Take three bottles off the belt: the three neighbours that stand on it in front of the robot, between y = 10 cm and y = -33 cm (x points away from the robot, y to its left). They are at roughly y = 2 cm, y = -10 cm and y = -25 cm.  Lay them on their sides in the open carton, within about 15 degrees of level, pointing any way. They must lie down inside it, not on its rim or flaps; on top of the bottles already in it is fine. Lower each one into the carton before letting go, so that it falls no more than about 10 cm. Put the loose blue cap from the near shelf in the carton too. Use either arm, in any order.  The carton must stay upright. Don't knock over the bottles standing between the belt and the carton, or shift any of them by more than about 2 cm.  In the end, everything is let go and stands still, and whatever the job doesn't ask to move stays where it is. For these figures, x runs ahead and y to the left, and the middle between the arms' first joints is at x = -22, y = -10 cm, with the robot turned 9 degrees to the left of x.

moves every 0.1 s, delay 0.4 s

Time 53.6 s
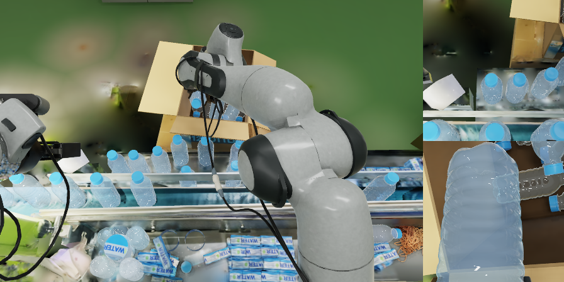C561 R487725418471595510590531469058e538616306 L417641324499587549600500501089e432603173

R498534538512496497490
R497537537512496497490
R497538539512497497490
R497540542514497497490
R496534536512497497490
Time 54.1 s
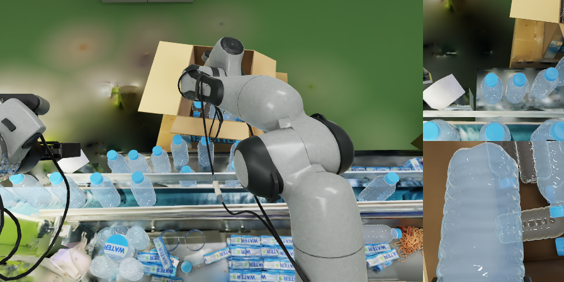C561 R489737429472593522590534472058e537627311 L417641324499587549600500501089e432603173

R495538535512496497490
R495541534512496497490
R494539533512496497490
R493540529511496497490
R492538524509496497490
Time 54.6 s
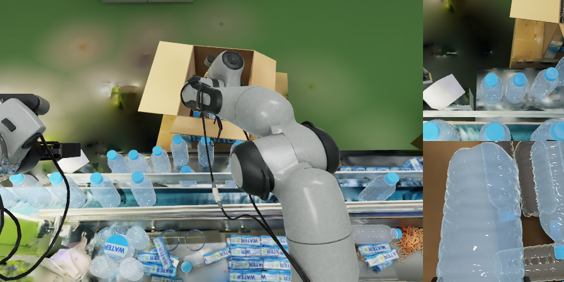C561 R490748437472591531589537473058e537639314 L417641324499587549600500501089e432603173

R491534520508496497490
R491525517507496497490
R491521514507495496490
R492518511506495496490
R492516508505495496490
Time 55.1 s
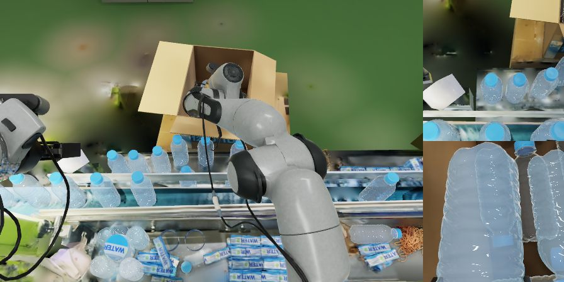C561 R491760444472588537589539475058e536653316 L417641324499587549600500501089e432603173

R492516506505495496490
R492516505504495496490
R492514505504495496490
R492513504504495496490
R493513504504495496490
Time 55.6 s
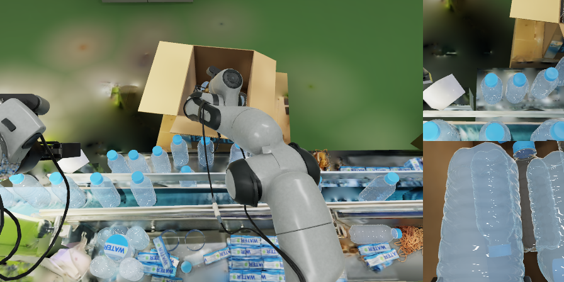C561 R491765446472587539588540475058e536662316 L417641324499587549600500501089e432603173

R493511503503495496522
R493508503503495495522
R493507502503495495522
R493506501503495495518
R493510498502495495500
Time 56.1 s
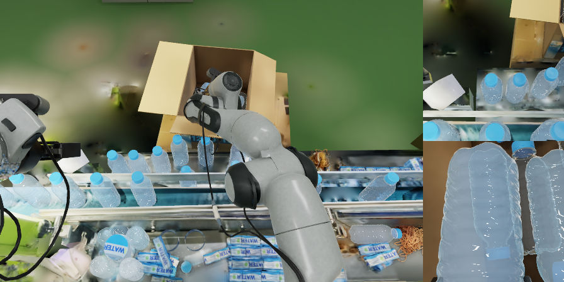C561 R491767446471587540588540475058e535665315 L417641324499587549600500501089e432603173

R495512498501496496500
R497511499501496497500
R498510500501497497500
R498508501502497498500
R498504501
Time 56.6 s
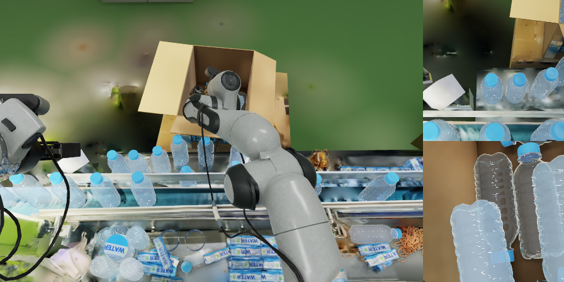C561 R490767447472587541589539478080e535667315 L417641324499587549600500501089e432603173

R498501501
R499498501
R500497501
R501498501
R501499500
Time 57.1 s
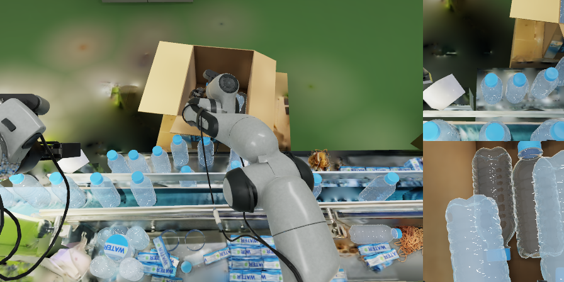C561 R489770447473587541591538481080e534670314 L417641324499587549600500501089e432603173

hold
hold
R501485499499501500471
R501470499499501500471
R500451487499497499471
R501439473497493498487
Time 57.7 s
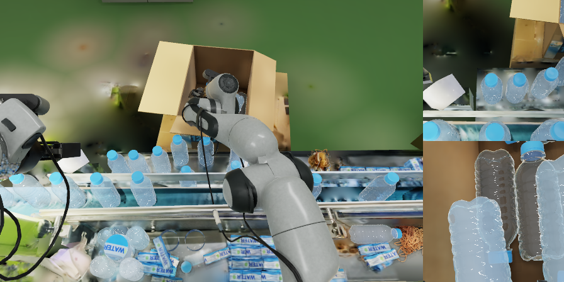C561 R489769447473587542591538481080e534668315 L417641324499587549600500501089e432603173

R502435451495488497500
R502435433493484496500
R504454438493487497500
R505459429493486496500
R506462424494484495500
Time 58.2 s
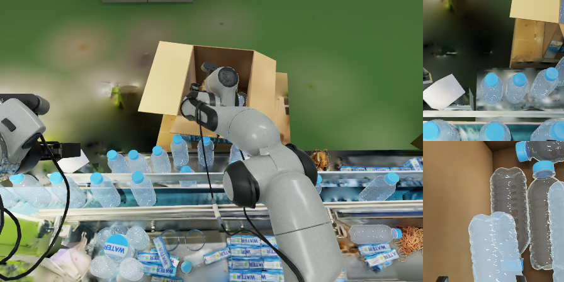C561 R488755448472586543592537487052e535656315 L417641324499587549600500501089e432603173

R505460417494481494500
R505469432496486496500
R506465429496485495500
R508463425496483494500
R507460418496481494500
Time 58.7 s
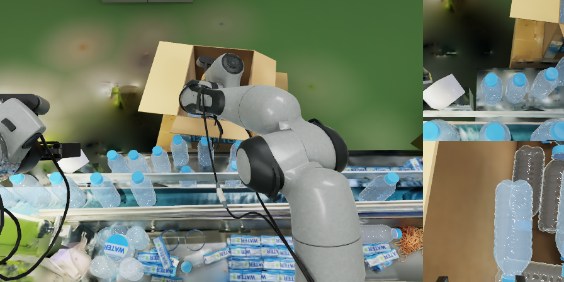C561 R486737428468589532595532505052e541625310 L417641324499587549600500501089e432603173

R508468433496486495500
R510471437496487495500
R511476441496488495500
R509477440496487495500
R508482449497490496500
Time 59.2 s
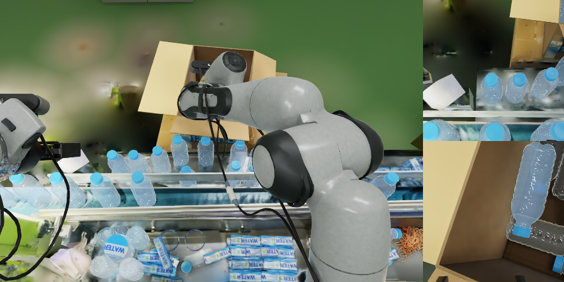C561 R485724409467591524593528523052e545607301 L417641324499587549600500501089e432603173

R508481448498490495500
R509481445498489495500
R508479440498487495500
R509482448498490496500
R510483446498490496500
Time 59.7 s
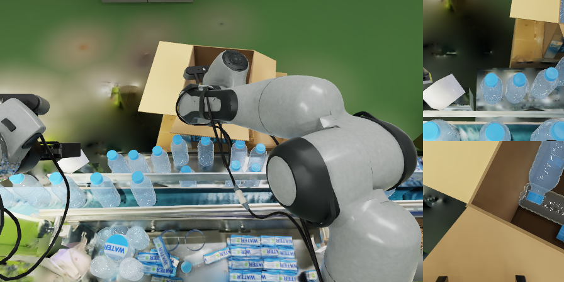C561 R485718397467593519590525535052e547597292 L417641324499587549600500501089e432603173

R510485444498490495500
R509486439498489495500
R509488447498491496500
R509488445498491497500
R509489443498490497500
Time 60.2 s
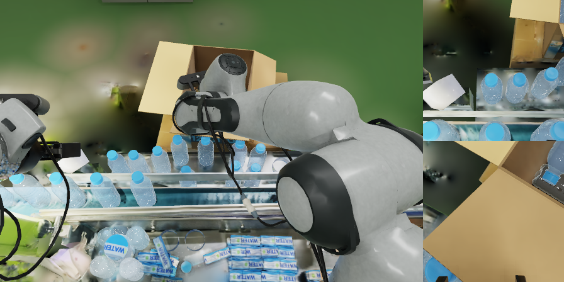C561 R484712381470594513584520550052e548588282 L417641324499587549600500501089e432603173

R509490439498489497500
R509491448498492497500
R510492447499492497500
R510492445499491497500
R510493440499490496500
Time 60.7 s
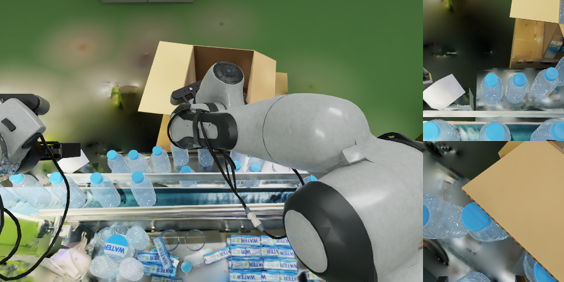C561 R483709365472596509577517562052e547582272 L417641324499587549600500501089e432603173

R511493449499492497500
R511493447500492496500
R511493446500491496500
R509494441500490496500
R509494449500492497500
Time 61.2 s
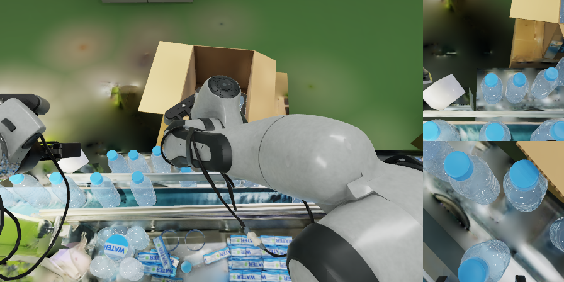C561 R483708351474597505569515571052e546578261 L417641324499587549600500501089e432603173

R509494448501492497500
R510495447501491497500
R510496442501490497500
R510496451501493497500
R511497451502492497500
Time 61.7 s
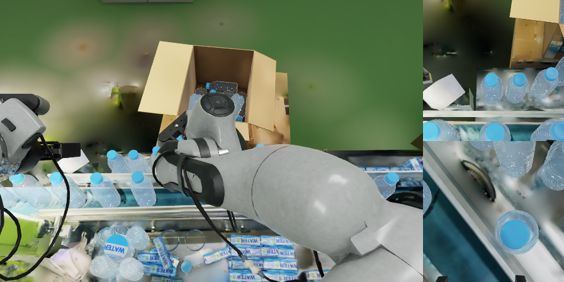C561 R482706336478597502559512580052e544576249 L417641324499587549600500501089e432603173

R511498449502491497500
R510500444502490497500
R511500453502492498500
R511503453502492498500
R512507453502490498500
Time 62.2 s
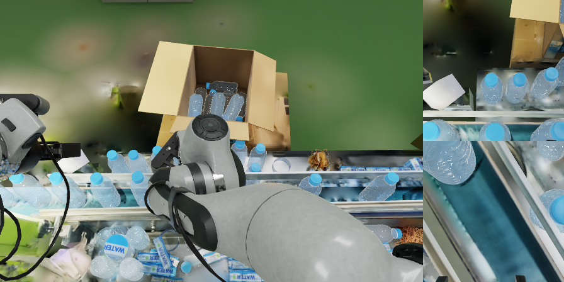C561 R482706319481598500546508589052e544575235 L417641324499587549600500501089e432603173

R511511449502489498500
R511509459502492498500
R511516463502492498500
R510522467503491499500
R509530466503489499500
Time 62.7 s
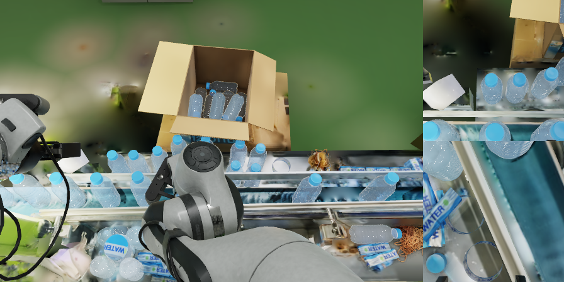C561 R481709305484599499533506594052e546575225 L417641324499587549600500501089e432603173

R509527473502492500500
R507532474501492499500
R505538476501492500500
R503545475500490499500
R504540478499493500500
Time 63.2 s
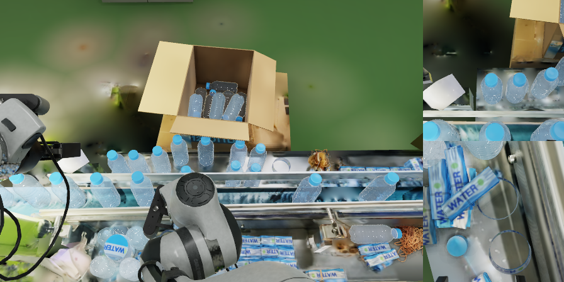C561 R482717291488599500517502598052e546576223 L417641324499587549600500501089e432603173

R504543479498493499500
R504545481498494499500
R505545482499493499500
R506545484499495499500
R506541486
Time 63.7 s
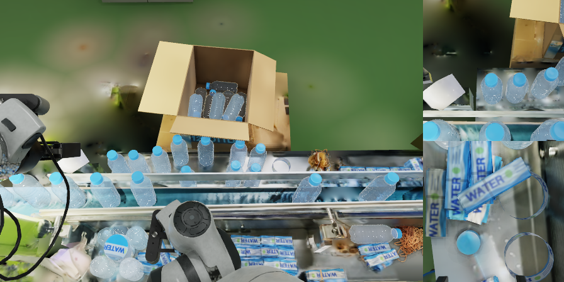C561 R481727285489599501506500600052e542576232 L417641324499587549600500501089e432603173

R506536489498501499500
R507531490497502499500
R506521491
R502515493
R501511496
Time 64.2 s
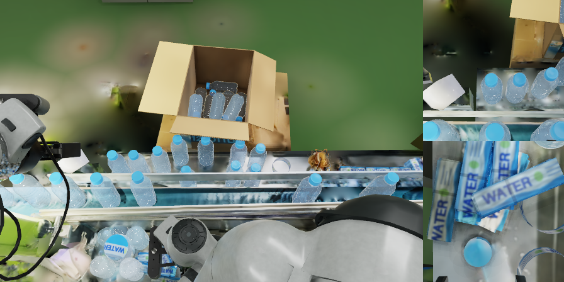C561 R480740281489599501496499600052e535578251 L417641324499587549600500501089e432603173

R502511498
R503512498500503500500
R503514497500503500500
R503514497500503500500
R503512497499503500500
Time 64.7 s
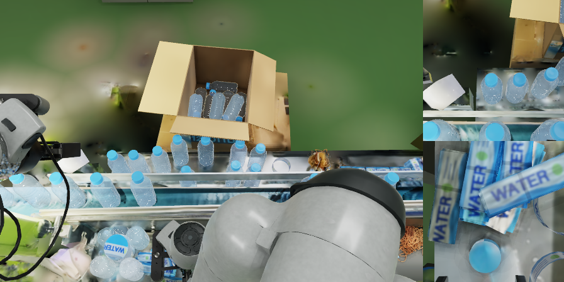C561 R481747280490599499495500600052e529582259 L417641324499587549600500501089e432603173

R503509497499503499500
R504506498499504499500
R504503499500504500500
R505502498500503500500
R505502498500503500500
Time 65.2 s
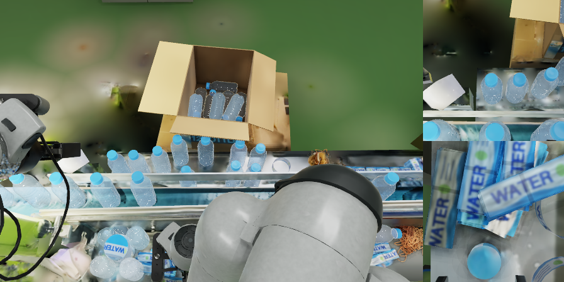C561 R480750279490599499494500600052e526583261 L417641324499587549600500501089e432603173

R506502497
R505502497
R505501497
R504500498
R502499499
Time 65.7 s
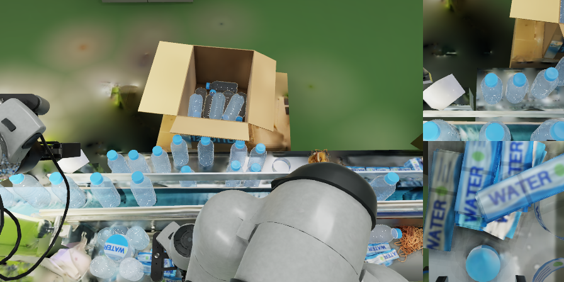C561 R480750279490599500497500600052e525584262 L417641324499587549600500501089e432603173

hold
hold
hold
hold
hold
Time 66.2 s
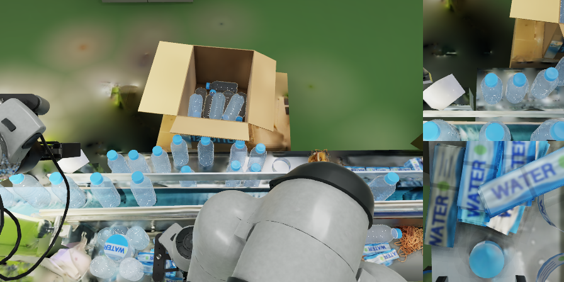C561 R481751279490599500497500600052e524585262 L417641324499587549600500501089e432603173

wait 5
R500507501
R499514501
R499515500
R499521498
R499524498
R498524499
R497524501
R496520502
R496519502
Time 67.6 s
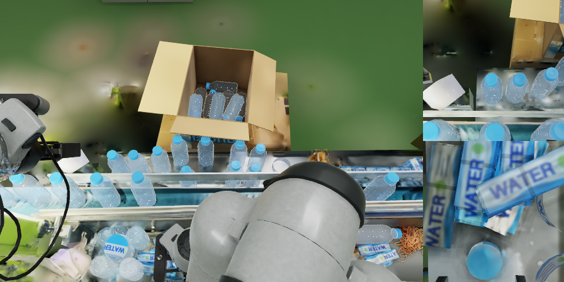C561 R482753279489599501497499600052e522586263 L417641324499587549600500501089e432603173

R496518502
R496518502
R497519502
R497516502
R498514502
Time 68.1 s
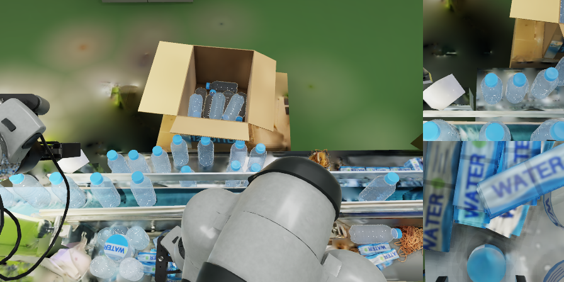C561 R481757278489599500497500600052e517590267 L417641324499587549600500501089e432603173

R498512502
R498510502
R498509502
R498509502
R499509502
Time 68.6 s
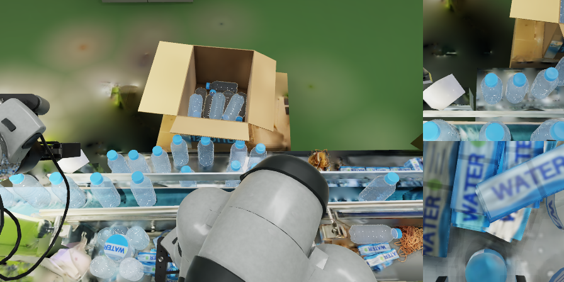C561 R481759278489599500498500600052e515592268 L417641324499587549600500501089e432603173

R500508502
R500505501
R501502501
hold
R500497500
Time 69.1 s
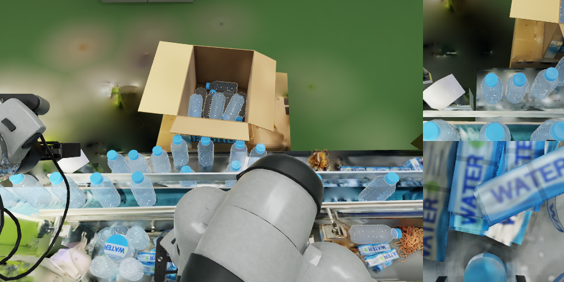C561 R480761279489599499497500600052e514593269 L417641324499587549600500501089e432603173

R500497500
R500497500
R500497500
R500497500
R500497500
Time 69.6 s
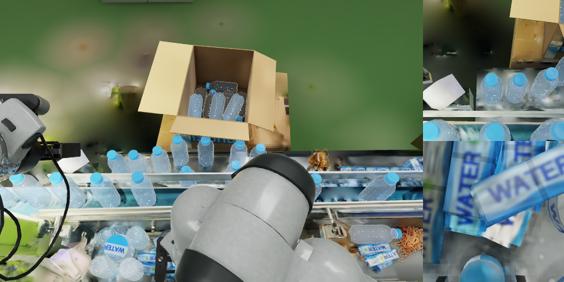C561 R481762279490599500497500600052e513595270 L417641324499587549600500501089e432603173

R500497500
R500497500
R500498500
R500500499
R500502499
R500504499
R500506499
R500508499
R500510499
R501511499
R501511499
R501512500
R501511500
R501511500
R501511500
R501511500
R501510500499500499460
R500508500499500499460
R499504500500500500460
R499500501500500500464
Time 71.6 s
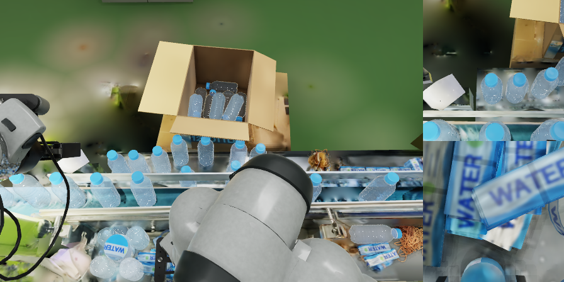C561 R480764279489599500497500600052e512595270 L417641324499587549600500501089e432603173

R500500500500500500467
R500500500500500500467
R500500500500500500467
hold
R501489500
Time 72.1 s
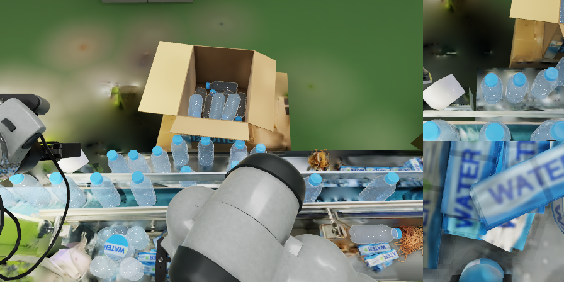C561 R480765279490599500497500600033e512596271 L417641324499587549600500501089e432603173

R503479500
R504463500
R506448500
R510438498
R515433498
R518446498
R521463499
R521479499502500497490
R517489496
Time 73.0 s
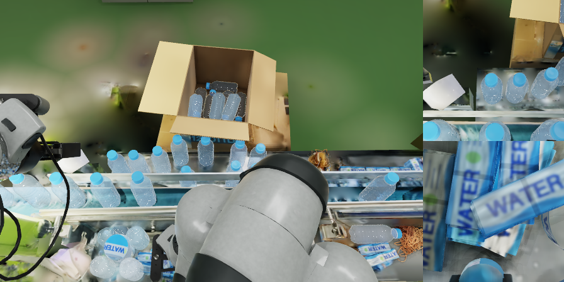C561 R477753279488599498497502600033e520589266 L417641324499587549600500501089e432603173

R513492495
R511492496
R509491499
R507491502
R504491503
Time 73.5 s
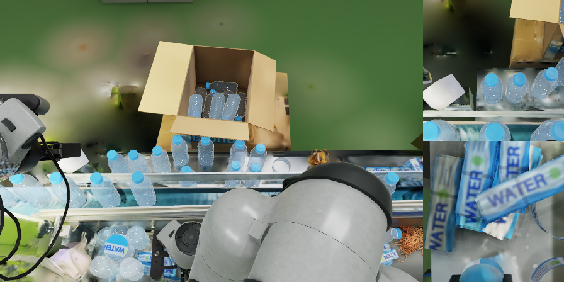C561 R480748279489599499496501600033e529582261 L417641324499587549600500501089e432603173

R501494502
R499497501
hold
R498502500
R498503499
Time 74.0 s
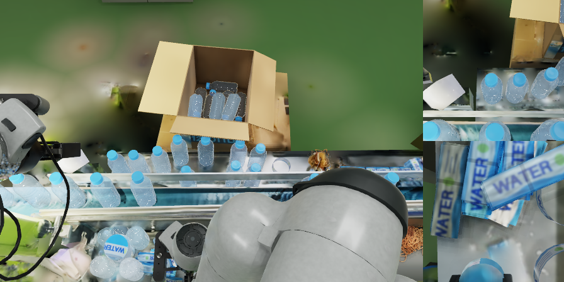C561 R483745279490600500497500600033e531581258 L417641324499587549600500501089e432603173

R498503499
R498503499
R498503499
R498503499
R498503499
R498503499
R500490506499504501490
R502476512499508501490
R506457523498514502490e523484423
R512438536499518502490e526485383
R517421546500521502490e528490354
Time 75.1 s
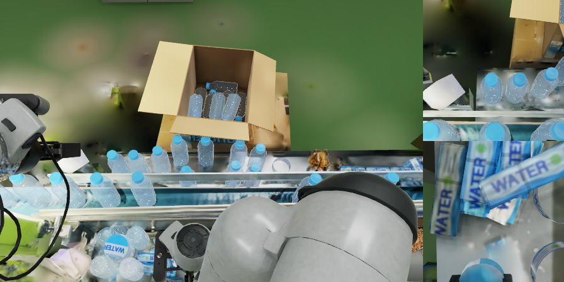C561 R482745278490599499498500600033e534579255 L417641324499587549600500501089e432603173

R515429538502517502490e522494363
R513420539504518503490e521505360
R512421544505519503490
R514425549505521503490
R511441551503521505490
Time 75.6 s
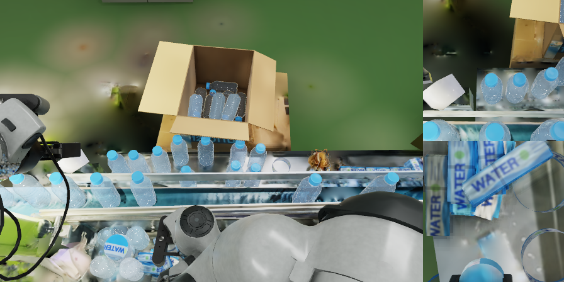C561 R485731287488599495518507598033e539578239 L417641324499587549600500501089e432603173

R508457551501519505490
R506471549500517505490
R502482536498512504490
R499488537498511504490
R497492539497511505490
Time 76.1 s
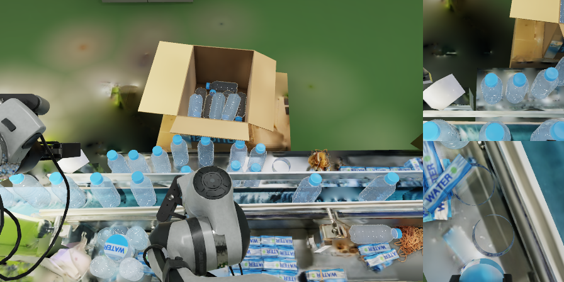C561 R491710304486599503542503591033e541579214 L417641324499587549600500501089e432603173

R496494546497512505490
R494496540497510505490
R494499544498510506490
R493501547498511506490
R494501551499512506490
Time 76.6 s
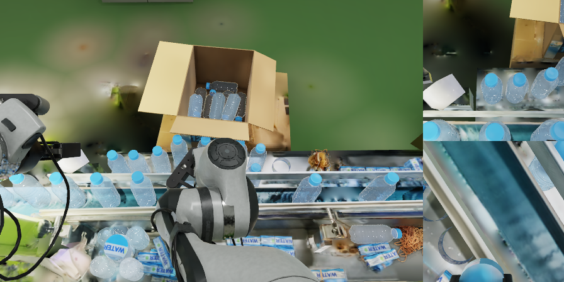C561 R495706318485599505556504583033e538578220 L417641324499587549600500501089e432603173

R493501543499510505490
R492501544499510505490
R493502547499511505490
R494502552500512506490
R493501543500509506490
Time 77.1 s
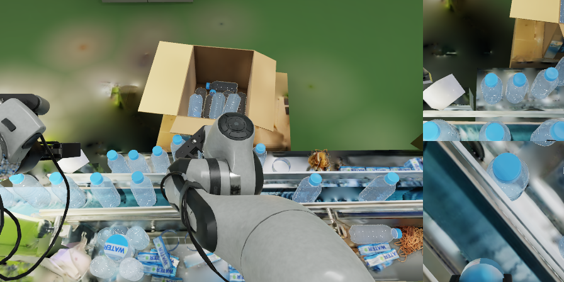C561 R497706333483598506567507574033e540576235 L417641324499587549600500501089e432603173

R493503545500509506490
R494503547500510506490
R494503552500512506490
R493503544500510506490
R495505546500510506490
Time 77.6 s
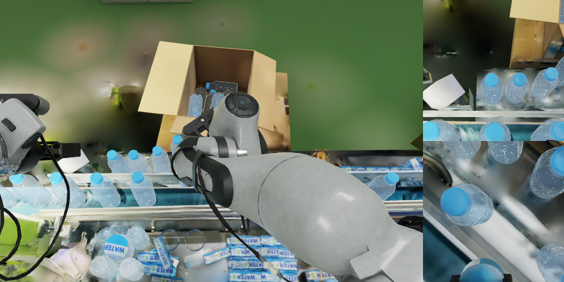C561 R499707345481598508575509565033e544576248 L417641324499587549600500501089e432603173

R496506548500511506490
R497506553500513506490
R495505544500510506490
R494508545500510506490
R494511547501511505490
